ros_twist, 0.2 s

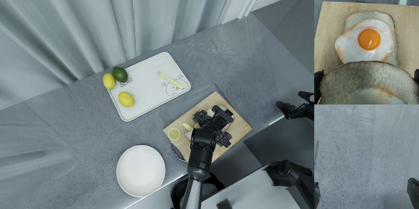R 251 -380 153, 82 -5 -57, -6 -100 0, 99. L 297 -74 112, 16 -55 -82, -96 -28 1, 92. Camera 251 194 763, 32 -15 -94, -44 -90 0

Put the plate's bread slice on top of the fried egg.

right_twist: {linear: {x: 0.000, y: 0.000, z: 0.000}, angular: {x: 0.00, y: 0.00, z: 0.00}}
right_gripper: {position: 0.099}
left_twist: {linear: {x: 0.000, y: -0.003, z: 0.000}, angular: {x: 0.01, y: 0.02, z: 0.00}}
left_gripper: {position: 0.086}
